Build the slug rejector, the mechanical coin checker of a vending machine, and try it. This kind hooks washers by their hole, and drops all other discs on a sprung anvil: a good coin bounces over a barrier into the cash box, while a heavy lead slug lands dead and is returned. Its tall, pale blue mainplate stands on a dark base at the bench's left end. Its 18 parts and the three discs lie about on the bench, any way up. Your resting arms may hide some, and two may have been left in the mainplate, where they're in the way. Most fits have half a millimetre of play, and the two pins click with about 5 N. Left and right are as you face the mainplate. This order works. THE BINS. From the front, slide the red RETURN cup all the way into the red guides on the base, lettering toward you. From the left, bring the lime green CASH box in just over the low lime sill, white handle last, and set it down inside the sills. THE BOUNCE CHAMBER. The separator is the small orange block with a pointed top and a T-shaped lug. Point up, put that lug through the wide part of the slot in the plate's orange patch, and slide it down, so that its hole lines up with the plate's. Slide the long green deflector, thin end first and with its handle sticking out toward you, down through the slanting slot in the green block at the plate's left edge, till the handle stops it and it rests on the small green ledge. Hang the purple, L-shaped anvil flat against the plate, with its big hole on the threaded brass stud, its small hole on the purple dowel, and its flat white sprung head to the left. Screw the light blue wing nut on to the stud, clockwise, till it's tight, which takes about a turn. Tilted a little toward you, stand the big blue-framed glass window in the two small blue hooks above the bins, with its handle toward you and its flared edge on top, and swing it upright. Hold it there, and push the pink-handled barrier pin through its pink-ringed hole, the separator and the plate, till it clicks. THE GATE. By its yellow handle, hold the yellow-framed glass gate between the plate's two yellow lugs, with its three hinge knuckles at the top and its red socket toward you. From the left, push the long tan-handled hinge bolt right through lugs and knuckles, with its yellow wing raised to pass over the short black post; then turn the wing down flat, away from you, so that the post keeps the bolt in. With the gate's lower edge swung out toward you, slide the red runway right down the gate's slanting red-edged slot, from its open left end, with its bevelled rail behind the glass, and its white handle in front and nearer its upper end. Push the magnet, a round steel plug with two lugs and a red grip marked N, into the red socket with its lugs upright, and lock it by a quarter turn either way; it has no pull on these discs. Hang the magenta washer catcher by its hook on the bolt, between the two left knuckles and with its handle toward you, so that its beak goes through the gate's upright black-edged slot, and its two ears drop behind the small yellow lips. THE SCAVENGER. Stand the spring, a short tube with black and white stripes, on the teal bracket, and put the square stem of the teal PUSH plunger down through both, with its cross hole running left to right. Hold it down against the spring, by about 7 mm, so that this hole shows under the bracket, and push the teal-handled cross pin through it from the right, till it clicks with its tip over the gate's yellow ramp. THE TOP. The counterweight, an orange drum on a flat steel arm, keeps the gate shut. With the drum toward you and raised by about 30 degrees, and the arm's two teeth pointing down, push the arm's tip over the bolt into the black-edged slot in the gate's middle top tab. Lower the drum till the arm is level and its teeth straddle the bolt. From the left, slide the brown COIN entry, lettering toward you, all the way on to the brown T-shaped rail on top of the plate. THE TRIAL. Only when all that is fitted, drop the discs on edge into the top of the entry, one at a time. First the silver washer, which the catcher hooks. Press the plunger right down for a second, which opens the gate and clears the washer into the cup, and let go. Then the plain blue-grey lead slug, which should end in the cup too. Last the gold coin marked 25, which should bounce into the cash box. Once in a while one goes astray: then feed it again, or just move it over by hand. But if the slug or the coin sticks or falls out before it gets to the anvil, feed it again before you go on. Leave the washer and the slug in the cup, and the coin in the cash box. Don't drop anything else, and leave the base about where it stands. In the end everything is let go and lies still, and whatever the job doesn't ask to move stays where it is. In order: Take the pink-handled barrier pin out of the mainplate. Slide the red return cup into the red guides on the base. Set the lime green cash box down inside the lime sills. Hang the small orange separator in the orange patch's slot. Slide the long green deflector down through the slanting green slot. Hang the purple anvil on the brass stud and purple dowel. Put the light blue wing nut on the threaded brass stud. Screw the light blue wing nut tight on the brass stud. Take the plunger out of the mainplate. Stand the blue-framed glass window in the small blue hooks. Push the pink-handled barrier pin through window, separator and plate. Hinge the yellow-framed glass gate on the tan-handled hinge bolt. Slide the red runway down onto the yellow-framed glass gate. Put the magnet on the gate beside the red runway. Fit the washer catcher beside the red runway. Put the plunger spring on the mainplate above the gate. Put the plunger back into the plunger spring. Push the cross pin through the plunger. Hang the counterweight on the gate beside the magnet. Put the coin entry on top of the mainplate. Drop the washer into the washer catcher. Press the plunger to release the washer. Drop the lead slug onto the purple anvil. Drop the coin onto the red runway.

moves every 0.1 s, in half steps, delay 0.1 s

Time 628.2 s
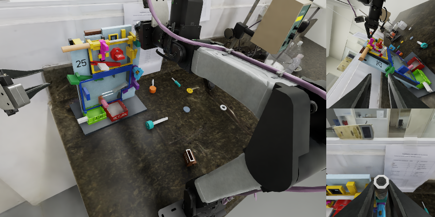C548 R495568386442526577580499560022 L447584334572502569537583459028

hold
R501500498498500499488
R501500498498500499488
R501500498500500500493
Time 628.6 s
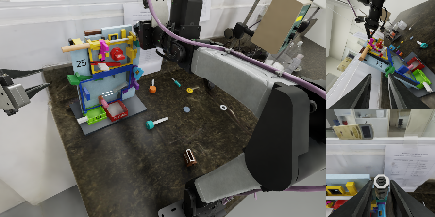C548 R495568386442526577580500560023 L447584334572502569537583459028

hold
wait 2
R501498498500500500506
R501498498500500500506
hold
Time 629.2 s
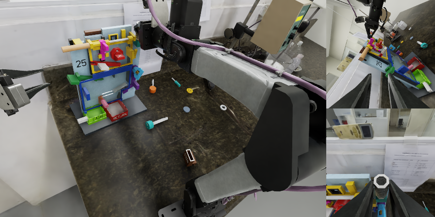C548 R495568386442526577580500560028 L447584334572502569537583459028

hold
hold
hold
R500498500500500500512
R500496500500500500512
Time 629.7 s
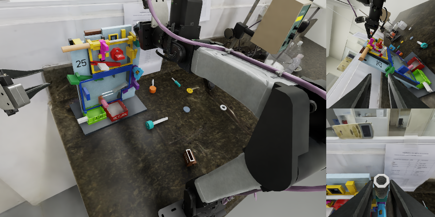C548 R495569386442527577580500560037 L447584334572502569537583459028

R500496500500500500507
hold
R500494500
R500494500
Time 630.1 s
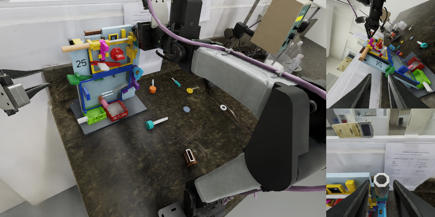C548 R495569386442527577580500560040 L447584334572502569537583459028

R500494500502500501512
R500494500502500501512
R500494500502500501507
R500494500
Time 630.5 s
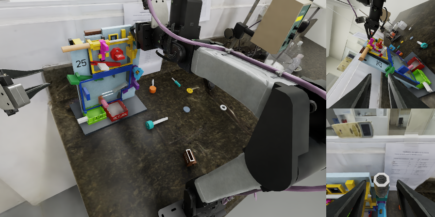C548 R495569386442527577580500560052 L447584334572502569537583459028

R500494500
R500494500
R500494500
R500494500
R508494488
R516492475500498500500
R523492465
R530504459
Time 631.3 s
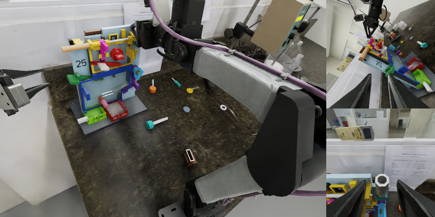C548 R496564383442524578580499560053 L447584334572502569537583459028

R528520460492496494500
R528528460491496491500
R522548462490486484500
R516566461490476475500
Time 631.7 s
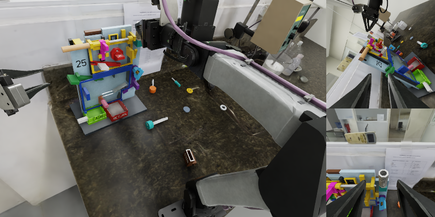C548 R500562377441523577579499561053 L447584334572502569537583459028

R518586462489468466500
R518598457487462461500
R518602451488458459500
R520602448488456459500
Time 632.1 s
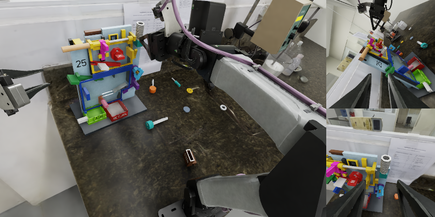C548 R504570373436535568570489571053 L447584334572502569537583459028

R521602446488454459500
R521602446488454459500
R520604448488454459500
R520604452486456458500
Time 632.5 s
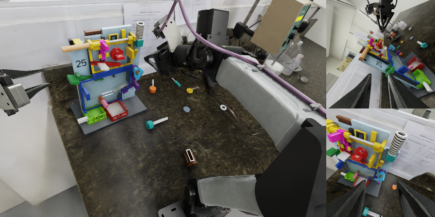C548 R508581367433549556552478582053 L447584334572502569537583459028

R520600457486456460500
R521592459487456461500
R520586461489456462500
R519584460489456462500
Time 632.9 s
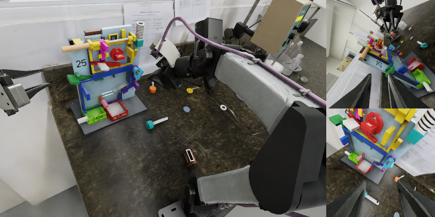C548 R511593363435564542531472591053 L447584334572502569537583459028

R520586461487458463500
R523586465487458461500
R524588467486460460500
R524586467486460460500
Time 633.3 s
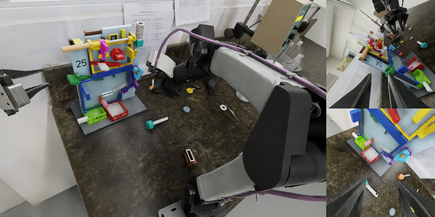C548 R513603361442576528508471595053 L447584334572502569537583459028

R523586469486460460500
R520584467485460457500
R515584467485458457500
R515584467484460459500
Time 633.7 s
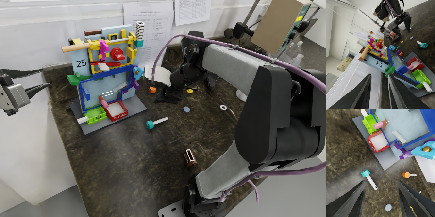C548 R515614360455588517483473595053 L447584334572502569537583459028

R520584467482460458500
R521584470482460458500
R518582471482460458500
R516576470481464460500
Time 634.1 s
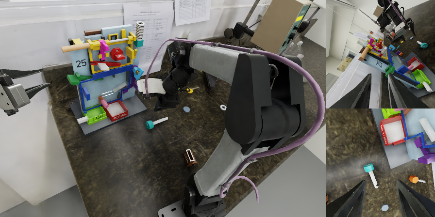C548 R516623359468594509465480591053 L447584334572502569537583459028

R517560468481472469500
R517552468481476474500
R517546468482480476500
R514546469482480478500
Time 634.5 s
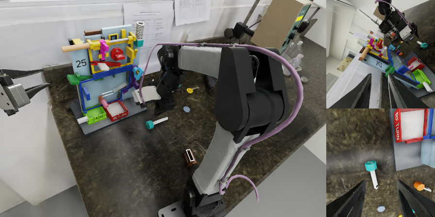C548 R516630359481598505451486586053 L447584334572502569537583459028

R513542467481484480500
R513538468481486484500
R511536468480488486500
R507536466480488486500
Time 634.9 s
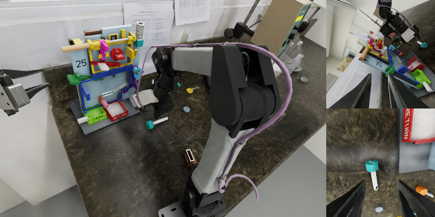C548 R516633359486599503447490584053 L447584334572502569537583459028

R505538465478488485500
R507534466479490488500
R511528468480492491500
R514522465481494493500
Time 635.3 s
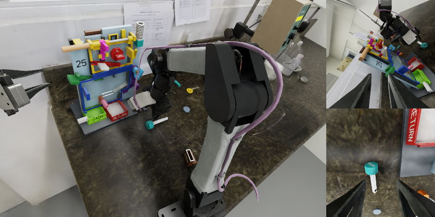C548 R515635359489599501444493582053 L447584334572502569537583459028

R514520465481494493500
R512520464481496493500
R514520465481496493500
R513518468483496494500
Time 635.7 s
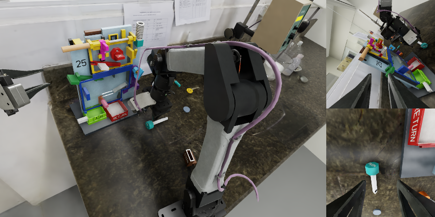C548 R515636358490599499443495582053 L447584334572502569537583459028

R510512474486498496500
R506506483492500498500
R503504488
R502504492
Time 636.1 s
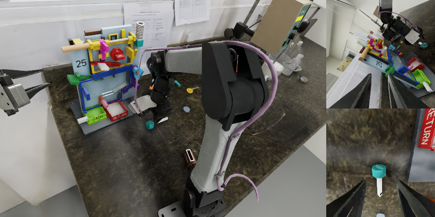C548 R516637355492599494442500581053 L447584334572502569537583459028

R501504494
R500502496
hold
hold
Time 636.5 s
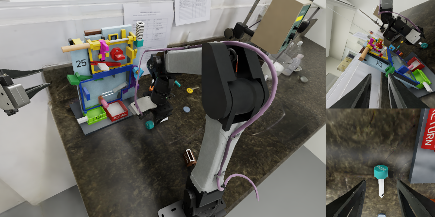C548 R517638355492599493442501581053 L447584334572502569537583459028

hold
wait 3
R498516510506500501500
R495530515509500500500
R494534517511498501500
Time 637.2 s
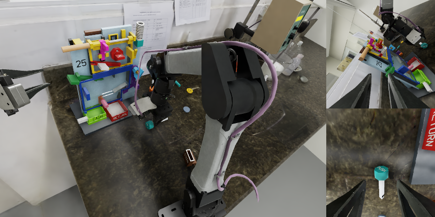C548 R517640354491599493442500581053 L447584334572502569537583459028

R494534517509498500500
R494534513507498499500
R495532511
R495528506
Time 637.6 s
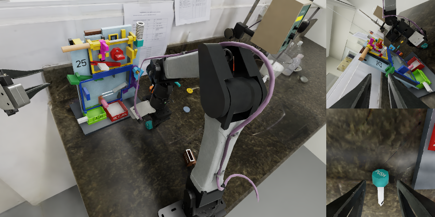C548 R516644355491599495442499581053 L447584334572502569537583459028

R494520508
R496518505502498496500
R499520502
R501522498498500495500
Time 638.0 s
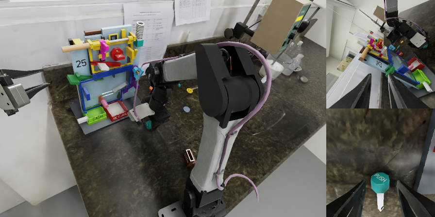C548 R516647354491599495441498581053 L447584334572502569537583459028

R502520496
R500516500
R499510502
R498508504
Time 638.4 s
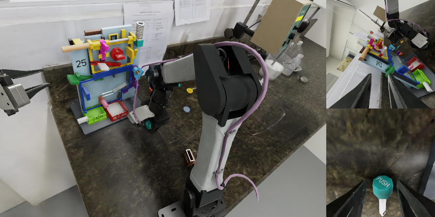C548 R516648354491599494441500581053 L447584334572502569537583459028

R498508504
R498508504
R500508504
R501506503
R500504504
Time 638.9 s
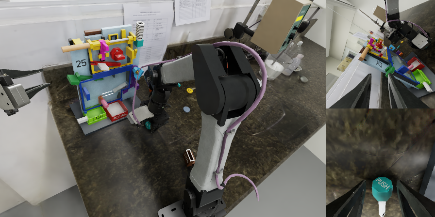C548 R516649354492599494441500581053 L447584334572502569537583459028

hold
hold
hold
R499498502500500500460
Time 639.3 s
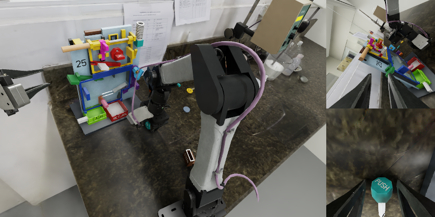C548 R516649354493600494441500581053 L447584334572502569537583459028

R499498502500500500460
R499498502500500500467
R500498500499500502471
R500498500499500502471
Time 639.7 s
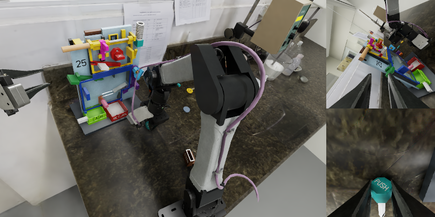C548 R516649354493600495441500581030 L447584334572502569537583459028

R500498500499500502471
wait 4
R500480496
R501464489496502500490
R496450494499506506490
R494440504504510511490
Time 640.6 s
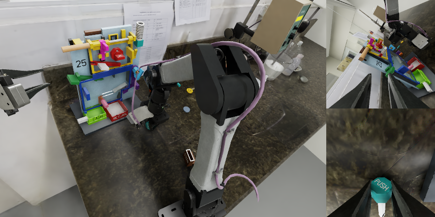C548 R516648353493599492441502581030 L447584334572502569537583459028

R489438508509518518490
R487442514513524524490
R489442515512532530490
R490444511513536535490
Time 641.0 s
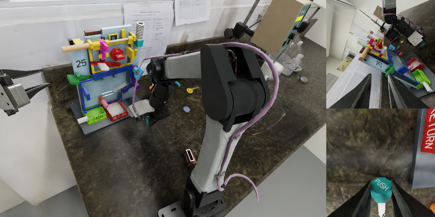C548 R515640355483599497449494586030 L447584334572502569537583459028

R489442510511538538490
R486438511512540541490
R483432517513538544490
R483428518512538545490
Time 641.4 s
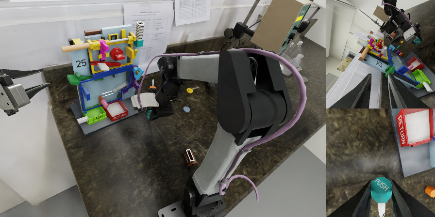C548 R514632355467594506468483593030 L447584334572502569537583459028

R483422523511536547490
R482418525508534548490
R482412525508532550490
R480406524507530552490
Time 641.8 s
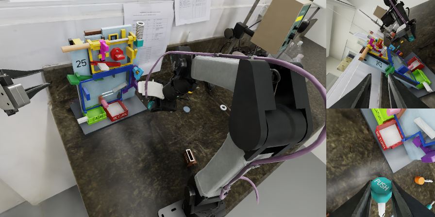C548 R514622358451586516490476597030 L447584334572502569537583459028

R480398524506528554490
R479390526508526554490
R479380530507524556490
R480370533509522557490
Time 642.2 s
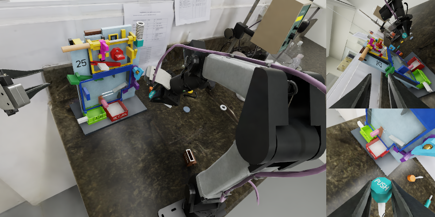C548 R512610360436573523510478597030 L447584334572502569537583459028

R480356537510518560490
R481350535509514562490
R480342533509510562490
R480338528509506562490
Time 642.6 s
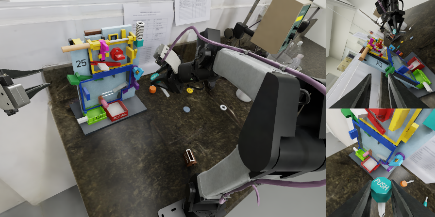C548 R511594366422555530526484595030 L447584334572502569537583459028

R480330524507502561490
R482322520506498562490
R481316517507490561490
R481316513506486558490
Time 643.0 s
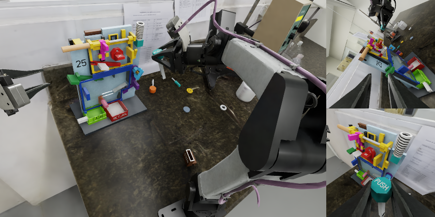C548 R509572371411532532532493594030 L447584334572502569537583459028

R479324512505480551490
R479336512503476546490
R476362513501474536490
R475380510503476528490
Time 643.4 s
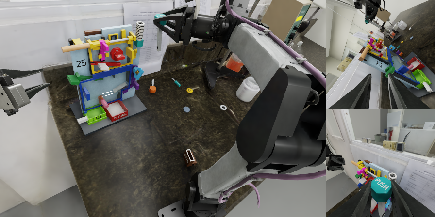C548 R505550374404511524525502597030 L447584334572502569537583459028

R473404511506480520490
R470424512508484515490
R472448509509488509490
R477464507511492505490
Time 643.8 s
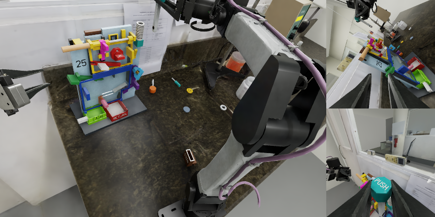C548 R502540378401503516516506598030 L447584334572502569537583459028

R482474505512496503490
R482478505513498501490
R485480504513500501490
R488478501514500502490
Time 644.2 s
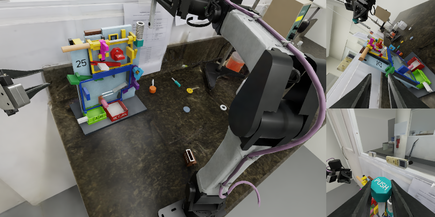C548 R500540379401502514514507599030 L447584334572502569537583459028

R494480499513502501490
R496480500513502501490
R496482500513502501490
R496482500513502501490
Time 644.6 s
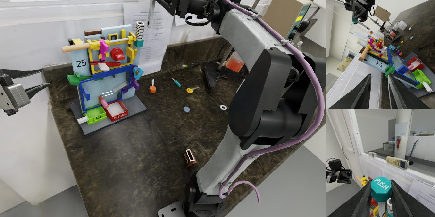C548 R499540379401502514514506599030 L447584334572502569537583459028

R496482500511502501490
R497486501509502500490
R500490500506502501490
R500492500
